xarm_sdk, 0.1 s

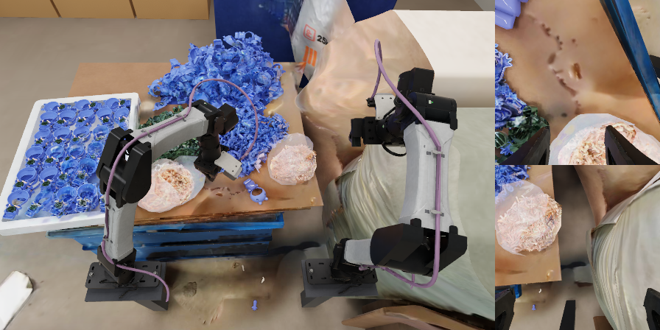R 273 -358 761, 47 -1 -88, -1 -100 0, 90. L 286 62 566, -11 -4 -99, -88 46 8, 38. Camera -192 -11 1335, 55 -3 -83, -2 -100 3
right.set_servo_cartesian([273.2, -358.4, 760.8, 179.8, -28.1, -0.7])
right.set_gripper_position(850)
left.set_servo_cartesian([285.6, 62.0, 565.5, 175.4, -4.7, -117.4])
left.set_gripper_position(358)

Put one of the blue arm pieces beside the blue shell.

right.set_servo_cartesian([273.2, -358.3, 760.9, 179.8, -28.1, -0.7])
left.set_servo_cartesian([271.4, 93.2, 584.7, 174.6, -7.1, -107.3])
left.set_gripper_position(353)
